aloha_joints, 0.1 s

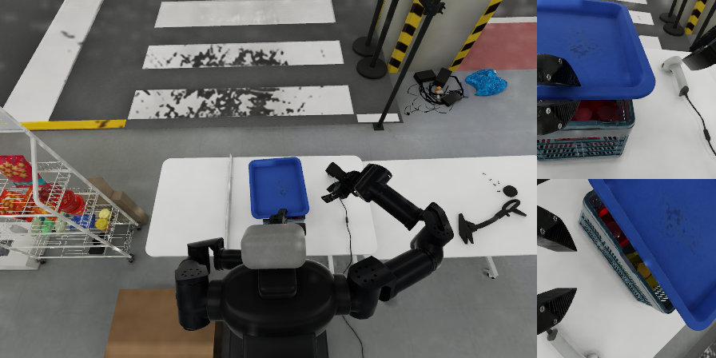R joints -67 -64 71 -106 -53 59 27, 488 -256 252, 25 34 -90, 80 -60 0, 45. L joints -39 19 -90 -123 -67 89 -61, 397 -55 251, 63 -26 -73, -77 -3 -64, 14. Camera -107 9 1489, 49 0 -87, -4 -100 -2
[-0.684, 0.327, -1.562, -2.152, -1.172, 1.559, -1.056, 0.15, -1.173, -1.118, 1.244, -1.843, -0.931, 1.025, 0.469, 0.48]

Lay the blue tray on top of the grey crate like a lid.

[-0.622, 0.256, -1.525, -2.057, -1.209, 1.501, -1.050, 0.00, -1.173, -1.118, 1.244, -1.843, -0.931, 1.025, 0.469, 0.49]
